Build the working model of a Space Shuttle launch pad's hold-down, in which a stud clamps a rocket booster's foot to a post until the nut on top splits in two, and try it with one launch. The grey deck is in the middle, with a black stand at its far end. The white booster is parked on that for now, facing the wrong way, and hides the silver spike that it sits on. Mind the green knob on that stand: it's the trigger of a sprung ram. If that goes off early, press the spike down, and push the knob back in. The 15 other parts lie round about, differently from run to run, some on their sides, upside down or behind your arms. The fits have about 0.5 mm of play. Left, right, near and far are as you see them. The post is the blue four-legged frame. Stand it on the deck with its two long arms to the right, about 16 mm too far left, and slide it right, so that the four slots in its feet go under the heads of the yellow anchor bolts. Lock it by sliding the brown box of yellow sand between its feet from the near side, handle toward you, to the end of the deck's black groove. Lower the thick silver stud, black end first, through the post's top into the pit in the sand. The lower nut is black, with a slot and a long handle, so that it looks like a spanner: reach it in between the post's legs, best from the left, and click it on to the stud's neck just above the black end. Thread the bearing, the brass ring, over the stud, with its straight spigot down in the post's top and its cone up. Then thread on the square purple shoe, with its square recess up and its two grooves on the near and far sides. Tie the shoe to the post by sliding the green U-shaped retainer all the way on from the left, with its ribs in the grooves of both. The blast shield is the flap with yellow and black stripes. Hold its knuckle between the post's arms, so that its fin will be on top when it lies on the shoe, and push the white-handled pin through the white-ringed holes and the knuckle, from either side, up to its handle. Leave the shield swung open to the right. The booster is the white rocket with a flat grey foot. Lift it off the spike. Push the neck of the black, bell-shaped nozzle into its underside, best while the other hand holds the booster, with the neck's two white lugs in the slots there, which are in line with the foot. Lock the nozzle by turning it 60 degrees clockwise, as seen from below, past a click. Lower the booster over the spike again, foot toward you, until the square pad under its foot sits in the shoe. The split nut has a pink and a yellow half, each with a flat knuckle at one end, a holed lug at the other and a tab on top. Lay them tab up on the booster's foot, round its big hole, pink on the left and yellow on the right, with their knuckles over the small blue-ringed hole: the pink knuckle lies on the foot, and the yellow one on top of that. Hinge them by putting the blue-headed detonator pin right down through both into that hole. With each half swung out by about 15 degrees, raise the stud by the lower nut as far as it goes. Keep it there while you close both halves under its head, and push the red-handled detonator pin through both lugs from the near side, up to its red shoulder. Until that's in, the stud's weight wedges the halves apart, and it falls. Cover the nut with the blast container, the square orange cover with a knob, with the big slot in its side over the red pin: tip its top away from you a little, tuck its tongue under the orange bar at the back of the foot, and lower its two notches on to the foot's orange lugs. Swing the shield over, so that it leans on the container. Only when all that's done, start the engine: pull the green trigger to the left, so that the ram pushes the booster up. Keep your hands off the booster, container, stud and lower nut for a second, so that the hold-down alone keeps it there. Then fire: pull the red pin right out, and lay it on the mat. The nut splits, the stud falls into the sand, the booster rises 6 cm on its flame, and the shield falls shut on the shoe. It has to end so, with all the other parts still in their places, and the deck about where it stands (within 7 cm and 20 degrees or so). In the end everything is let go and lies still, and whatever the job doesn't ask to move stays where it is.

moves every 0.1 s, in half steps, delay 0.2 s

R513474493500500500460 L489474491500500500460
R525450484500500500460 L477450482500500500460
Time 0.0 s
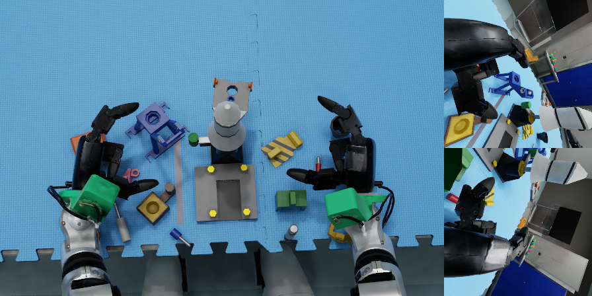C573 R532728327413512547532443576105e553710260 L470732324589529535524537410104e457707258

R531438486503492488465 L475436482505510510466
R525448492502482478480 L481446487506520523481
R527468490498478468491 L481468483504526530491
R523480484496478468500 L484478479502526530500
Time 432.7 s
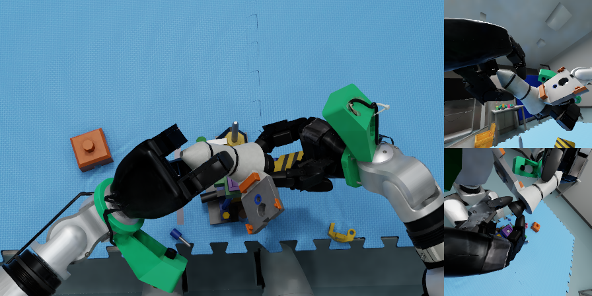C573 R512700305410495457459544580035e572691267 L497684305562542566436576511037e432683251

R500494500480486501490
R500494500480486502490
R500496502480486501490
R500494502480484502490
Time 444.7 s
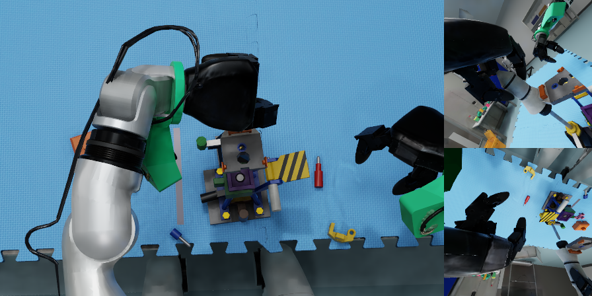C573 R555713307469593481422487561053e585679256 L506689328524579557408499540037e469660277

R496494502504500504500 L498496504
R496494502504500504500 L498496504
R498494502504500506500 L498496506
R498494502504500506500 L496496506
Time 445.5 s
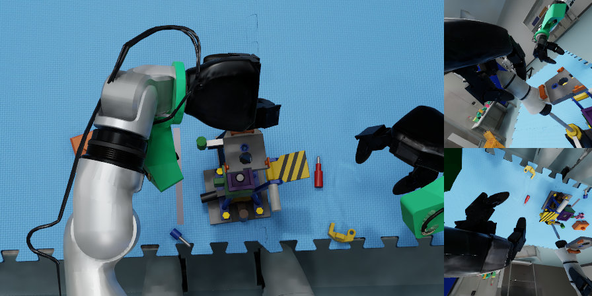C573 R555712307469593481422486561053e585679256 L507689327525579556409500540037e470660278

R498496502 L494498506
R498496500 L496498504
R496494500 L496496504
R496494500 L496496504
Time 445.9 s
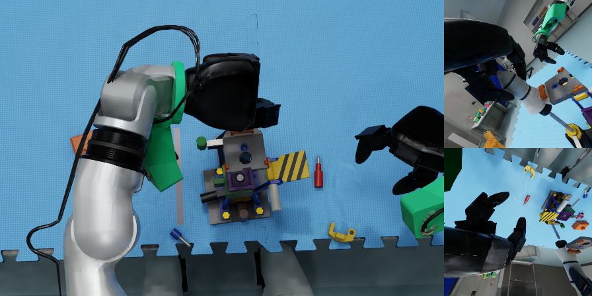C573 R555712307468593482422486561053e585679256 L507689328525579556408500540037e470660278

R498494502 L496496504
R498494502 L496496504
R498496502 L496500504
R498496502 L496506506
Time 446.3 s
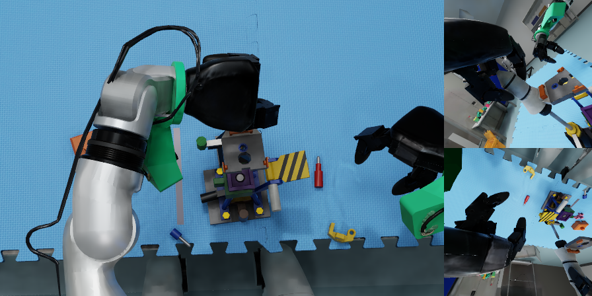C573 R554712307469593481422486561053e585679256 L506689327524579557408499540037e469660278

R498496502 L496508506
R498494500 L494508506
R498494502 L494510504504496498490
R498496500 L494510504
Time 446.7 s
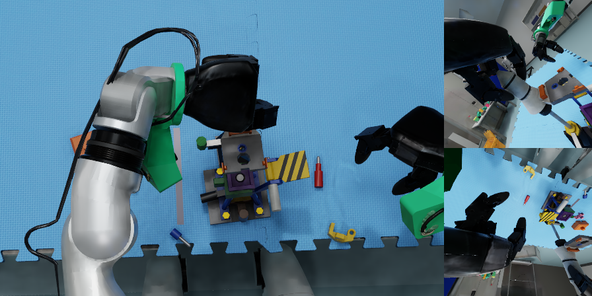C573 R554712307468593481422486561053e585679256 L506691328524579557408499540037e468661278

R498496500
R498496500 L506496502
R498496500 L502494504
R498496500 L500494504
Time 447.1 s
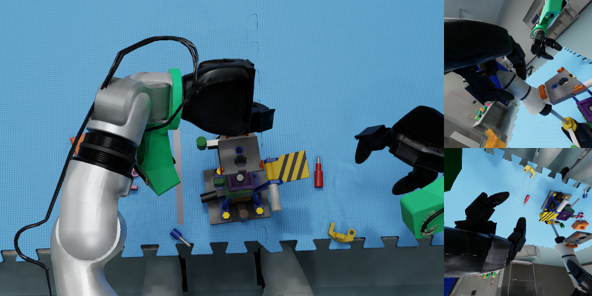C573 R554712307468593482422485561053e585679256 L505693328523578558408499539037e465663277

R498496500 L500494504
R498496500 L500494504
R498496500 L500494504
L500494504
L498494504
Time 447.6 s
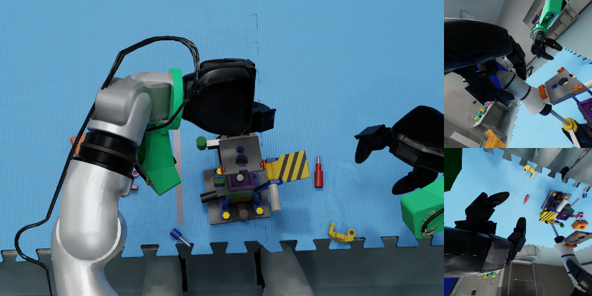C573 R554712308468593482422485561053e585679256 L505693328524578558408499539037e465663277

L498494504
L500494504
L498496504
L498496504
L498502504
L498510504
L498516504
L500516504
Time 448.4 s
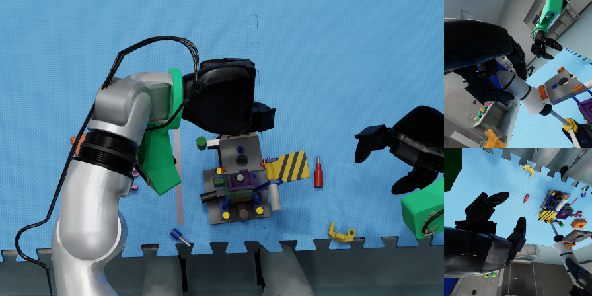C573 R554712307467593482422484561053e585679256 L505694328524578558408499539037e465663277

L500514504
L500514504
L500512506
L500510506
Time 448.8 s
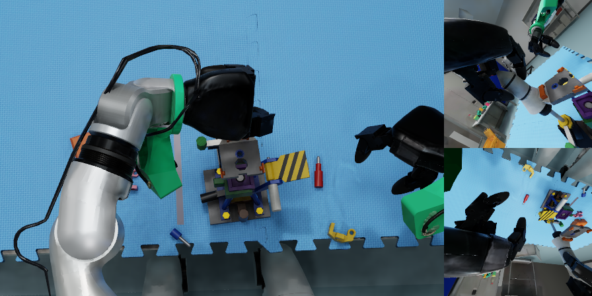C573 R554712307467593482422484561053e585679256 L505697328524578557408499539037e464665278

L500508506
L498512504
L498514504
L498512504
